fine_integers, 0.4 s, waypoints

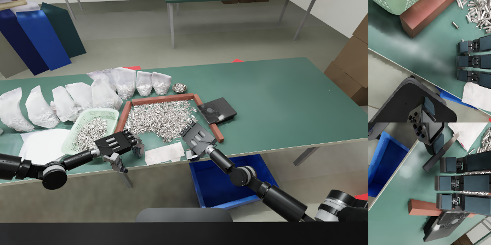R 508 -61 43, 18 -36 -91, -98 -3 -19, 10, tips -111 -72 125, -92 -89 114, -64 -102 117, -43 -122 111. L 429 267 27, -21 10 -97, 95 -20 -23, 80, tips -111 53 139, -133 143 136, -107 161 132, -84 182 128. Base. Camera 43 0 808, 63 0 -77, 0 -100 0
50780,-6120,4321,20851,-20947,5956,959,-11054,-7186,12503,-9225,-8921,11440,-6398,-10165,11657,-4293,-12154,11146,42914,26696,2733,-22760,-18402,1559,7991,-11122,5290,13919,-13318,14258,13571,-10720,16070,13225,-8410,18238,12795,0,0,0

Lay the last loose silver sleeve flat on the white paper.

50780,-6114,4321,20842,-20954,5965,876,-11108,-7158,12525,-9289,-8996,11439,-6433,-10214,11683,-4324,-12200,11170,44019,25469,2081,-22753,-18339,1527,6121,-11115,5717,13681,-11913,12542,13258,-9479,14432,12896,-7144,16464,12579,0,0,1
